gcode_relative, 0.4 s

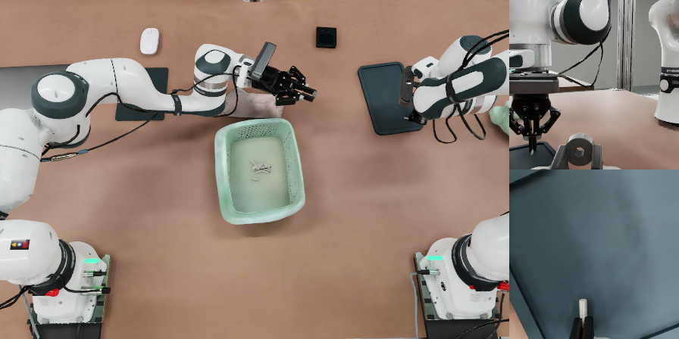R 457 -493 17, 0 0 -100, 97 -24 0, 4. L 465 -145 147, -41 -91 0, -91 41 0, 21. Camera -94 18 1035, 35 0 -94, -1 -100 -1

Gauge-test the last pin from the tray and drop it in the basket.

T1 G91 G1 X-0.7 Y7.3 Z41.5 A0.0 B0.2 C-3.2 S0.4
T2 G91 G1 X0.0 Y0.0 Z0.0 A0.0 B0.0 C0.0 S0.0
